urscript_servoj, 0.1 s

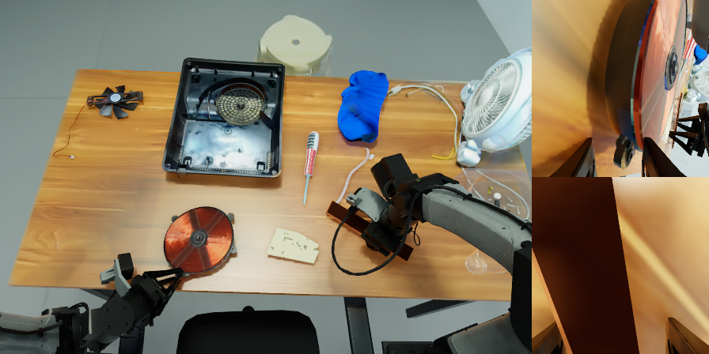R joints 19 96 53 -45 1 -30, 259 -313 15, 2 0 -100, 75 -66 2, 64. L joints -74 93 7 54 -27 -106, 156 133 23, 65 -60 -47, 35 -32 88, 31. Camera -1 -29 818, 45 -3 -89, 1 -100 4
servoj([0.3312, 1.6741, 0.9208, -0.7928, 0.0121, -0.5223]) # right
rq_move(89) # right
servoj([-1.2926, 1.6254, 0.1175, 0.9475, -0.4762, -1.8475]) # left
rq_move(175) # left

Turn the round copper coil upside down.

servoj([0.3305, 1.6342, 0.9927, -0.9105, 0.0082, -0.5229]) # right
rq_move(88) # right
servoj([-1.2753, 1.6564, 0.1380, 0.9812, -0.4446, -1.8192]) # left
rq_move(172) # left
